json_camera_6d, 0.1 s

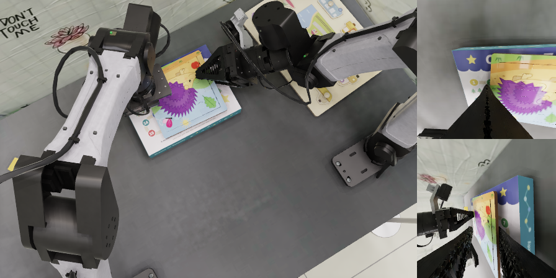R -4 -130 778, -87 16 47, 48 5 88, 44. L -129 -75 784, -4 21 98, 91 -39 12, 0. Camera 801, 0 -19 -98
{"right": {"position": [-0.004, -0.130, 0.778], "rotation": [-0.118, -0.986, 0.118, 0.482, 0.047, 0.875], "gripper": 0.044}, "left": {"position": [-0.129, -0.075, 0.784], "rotation": [-0.406, -0.897, 0.175, 0.913, -0.390, 0.119], "gripper": 0.000}}

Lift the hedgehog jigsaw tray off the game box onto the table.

{"right": {"position": [-0.010, -0.128, 0.757], "rotation": [-0.316, -0.931, 0.182, 0.396, 0.045, 0.917], "gripper": 0.042}, "left": {"position": [-0.114, -0.081, 0.788], "rotation": [-0.390, -0.903, 0.178, 0.921, -0.386, 0.056], "gripper": 0.000}}
